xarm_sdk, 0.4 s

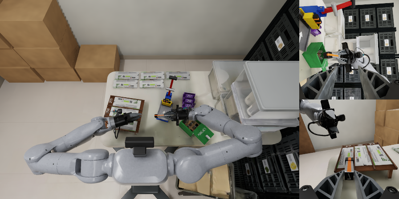R 324 -136 231, 9 96 -28, 98 -13 -14, 14. L 299 19 279, 28 -96 -7, -1 -7 100, 33. Camera -91 -32 1212, 48 -1 -88, -1 -100 1
right.set_servo_cartesian([323.6, -136.2, 231.1, -153.5, -72.1, 57.1])
right.set_gripper_position(141)
left.set_servo_cartesian([299.0, 18.5, 279.3, 93.9, -1.5, 16.4])
left.set_gripper_position(344)

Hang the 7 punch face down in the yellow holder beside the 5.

right.set_servo_cartesian([310.4, -89.9, 273.0, 1.0, -86.1, -91.1])
right.set_gripper_position(0)
left.set_servo_cartesian([299.8, 19.0, 279.7, 93.8, -1.3, 16.6])
left.set_gripper_position(347)
